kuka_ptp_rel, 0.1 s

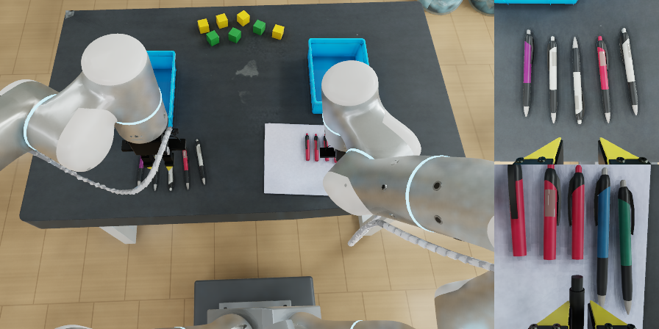R joints 75 -49 -53 140 -17 50 45, 429 -229 53, -1 -19 -98, -7 -98 19, 9. L joints -29 -18 23 116 42 25 -31, 419 239 138, 0 0 -100, 0 -100 0, 23. Camera 72 58 967, 38 -3 -92, -3 -100 1

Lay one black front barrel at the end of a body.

R: PTP_REL {A1 -0.36, A2 -1.37, A3 0.02, A4 0.00, A5 0.31, A6 1.15, A7 -0.39}
R: GRIP(0.0)
L: GRIP(23.0)
